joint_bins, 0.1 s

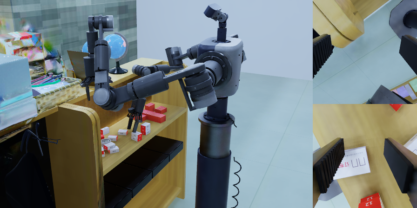R joints -25 88 17 -75 60 79 9, 479 14 64, 16 27 -95, 85 -52 -1, 47. L joints -157 -77 117 -102 -70 148 -23, 462 385 371, -2 -1 -100, -68 -73 2, 74. Camera -329 1657 883, 35 -87 -34, -93 -37 0

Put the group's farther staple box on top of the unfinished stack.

127 138 129 136 109 130 166 165 128 128 128 128 128 128 128 253
